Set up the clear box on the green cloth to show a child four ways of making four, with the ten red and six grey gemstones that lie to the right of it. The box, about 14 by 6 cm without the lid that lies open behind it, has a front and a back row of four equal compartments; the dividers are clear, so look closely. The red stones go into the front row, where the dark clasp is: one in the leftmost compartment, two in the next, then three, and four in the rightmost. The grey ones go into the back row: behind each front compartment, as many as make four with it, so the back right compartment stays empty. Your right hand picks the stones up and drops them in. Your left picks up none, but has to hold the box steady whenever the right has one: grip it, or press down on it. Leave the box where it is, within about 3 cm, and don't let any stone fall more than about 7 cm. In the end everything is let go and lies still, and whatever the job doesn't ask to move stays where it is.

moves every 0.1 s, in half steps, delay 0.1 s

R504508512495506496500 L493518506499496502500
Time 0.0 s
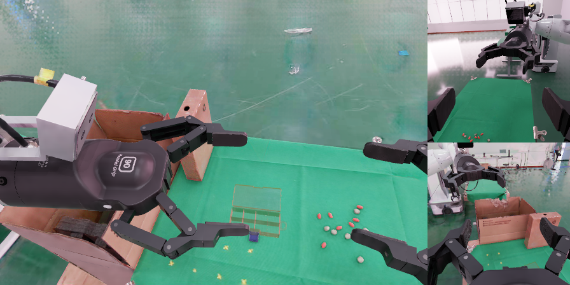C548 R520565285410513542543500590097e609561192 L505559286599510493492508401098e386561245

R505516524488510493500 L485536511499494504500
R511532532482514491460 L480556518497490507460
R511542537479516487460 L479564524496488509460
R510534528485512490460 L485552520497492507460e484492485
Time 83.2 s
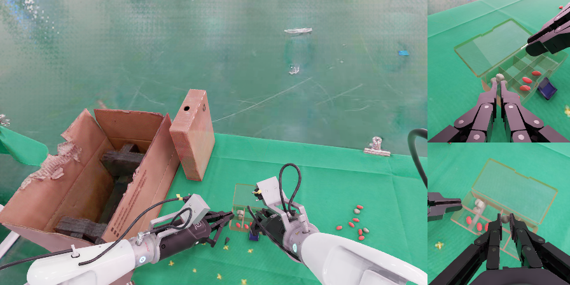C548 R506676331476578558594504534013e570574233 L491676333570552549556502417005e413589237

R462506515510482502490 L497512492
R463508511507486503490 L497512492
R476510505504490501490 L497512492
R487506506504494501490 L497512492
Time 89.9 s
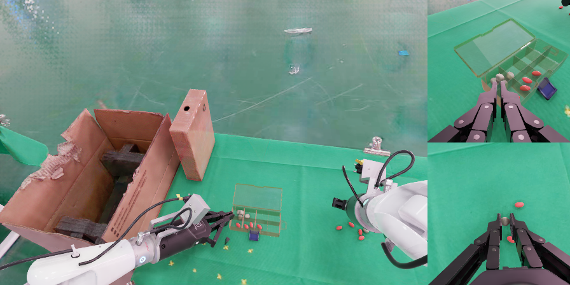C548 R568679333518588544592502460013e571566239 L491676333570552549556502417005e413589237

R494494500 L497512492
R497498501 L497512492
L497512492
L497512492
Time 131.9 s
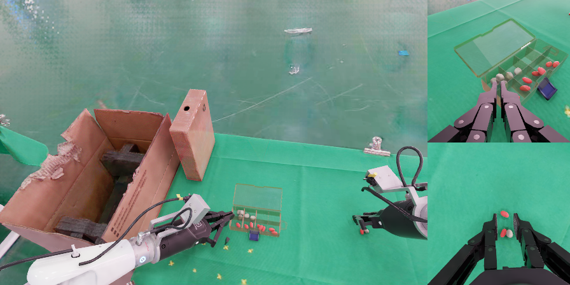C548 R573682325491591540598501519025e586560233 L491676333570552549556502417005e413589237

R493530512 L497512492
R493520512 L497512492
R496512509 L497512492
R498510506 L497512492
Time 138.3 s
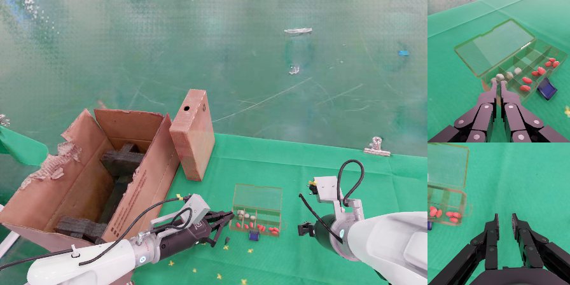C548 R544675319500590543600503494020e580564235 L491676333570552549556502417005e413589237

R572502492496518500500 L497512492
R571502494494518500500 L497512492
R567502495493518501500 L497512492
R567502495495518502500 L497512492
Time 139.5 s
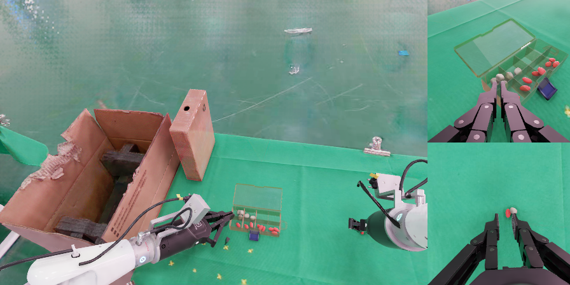C548 R572679317509593535596501471020e585561233 L491676333570552549556502417005e413589237

R513504499497506501500 L497512492
R509502504 L497512492
R510504502499504502500 L497512492
R508502501 L497512492
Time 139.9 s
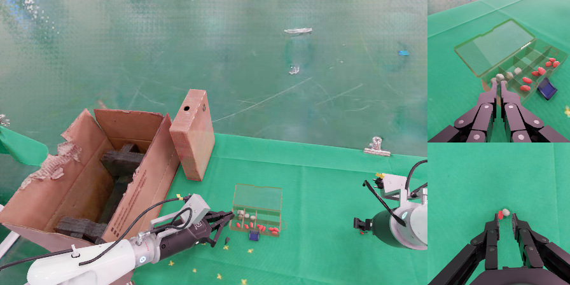C548 R575680317510594533595501468020e585561234 L491676333570552549556502417005e413589237

L497512492
R497498501 L497512492
L497512492
L497512492
L497512492
L497512492
L497512492
L497512492
L497512492
R490508503500486500494 L497512492
R481516503500470500494 L497512492
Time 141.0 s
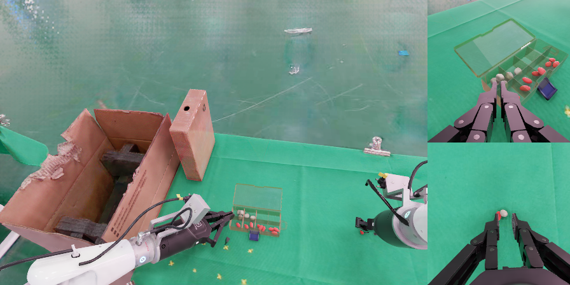C548 R573681318507594534597502476017e585562233 L491676333570552549556502417005e413589237

R490522504500480500500 L497512492
R502526505 L497512492
R500522506 L497512492
R498518506 L497512492
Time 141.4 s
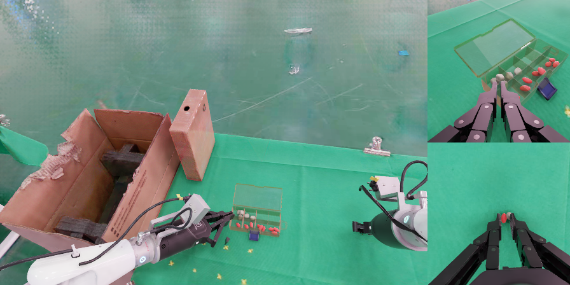C548 R573684320505593536598502481015e584563233 L491676333570552549556502417005e413589237

R499518497 L497512492
R499520491 L497512492
R501516487496500499486 L497512492
R500516483496500500486 L497512492
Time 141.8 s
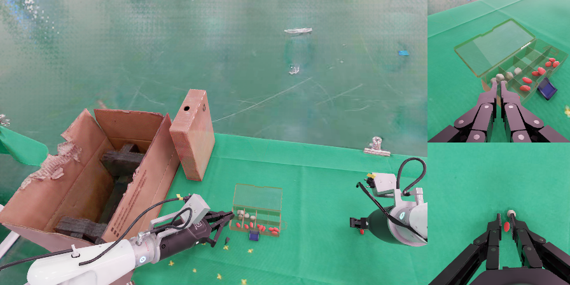C548 R573686320505594535598502481008e583563234 L491676333570552549556502417005e413589237

R502504494498500499493 L497512492
R502504494500502500493 L497512492
R500504494498500499493 L497512492
R490486492 L497512492
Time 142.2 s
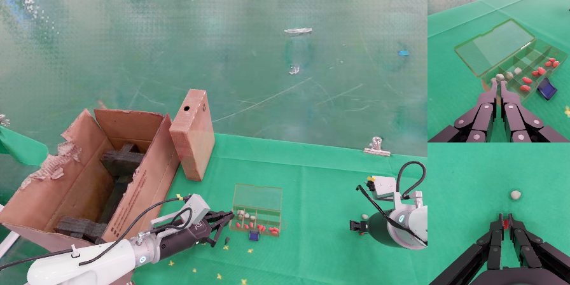C548 R573686320505594535598502481008e583563234 L491676333570552549556502417005e413589237

R478466489 L497512492
R476468495 L497512492
R485484494 L497512492
R488494493 L497512492
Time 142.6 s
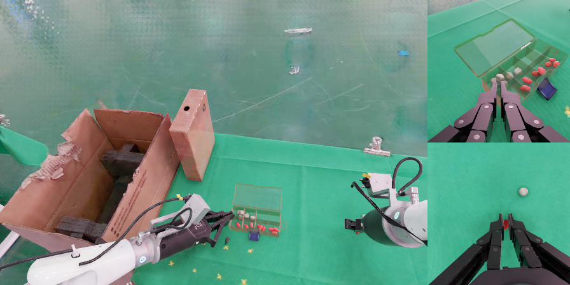C548 R567681318505594534598502480008e584561234 L491676333570552549556502417005e413589237

R488494497 L497512492
R488494497 L497512492
R488494497 L497512492
R488494497 L497512492
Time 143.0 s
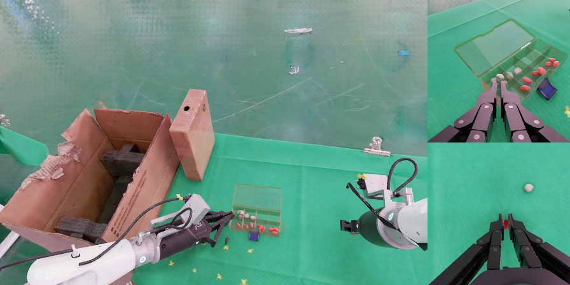C548 R564679318505594534598502480008e583561235 L491676333570552549556502417005e413589237

R488494497 L497512492
R494496498 L497512492
L497512492
L497512492
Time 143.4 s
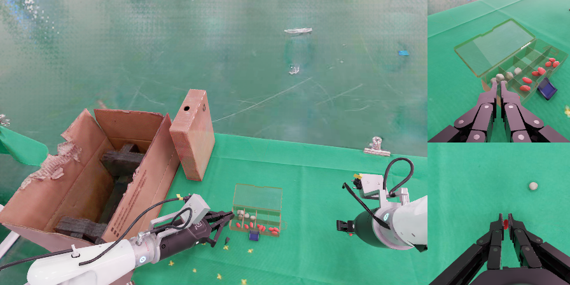C548 R563679317505594534598502481008e583561235 L491676333570552549556502417005e413589237

L497512492
L497512492
L497512492
L497512492
L497512492
L497512492
R475492503504492500493 L497512492
R452484507506486500493 L497512492
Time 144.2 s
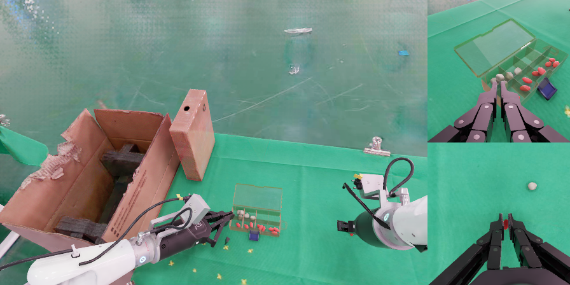C548 R561678318505593536598502483008e583561235 L491676333570552549556502417005e413589237

R437488507506482500493 L497512492
R434492508506482500493 L497512492
R428496508506482500493 L497512492
R429496510506482500493 L497512492
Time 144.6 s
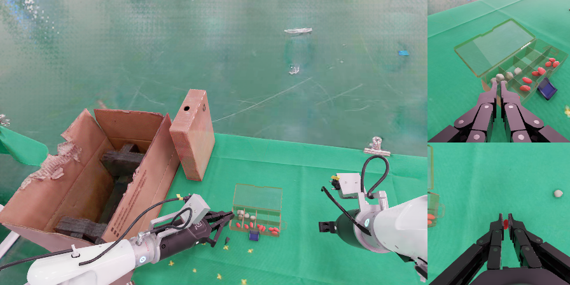C548 R548676319500592540600502495008e581562235 L491676333570552549556502417005e413589237

R427498509506480500493 L497512492
R429498510508480501493 L497512492
R429500510508480501493 L497512492
R427502509506480500493 L497512492
